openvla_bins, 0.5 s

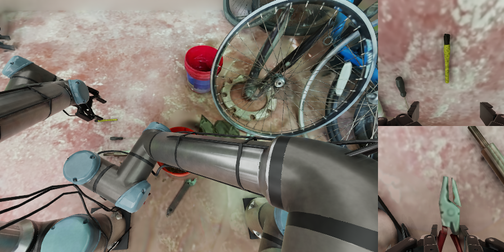R -259 231 642, -4 45 89, 53 -75 40, 34. L -397 -70 746, 47 37 80, -6 -89 44, 87. Camera 743, 3 -45 -89

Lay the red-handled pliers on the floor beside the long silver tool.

126 127 130 128 127 126 0 128 128 128 128 128 128 254
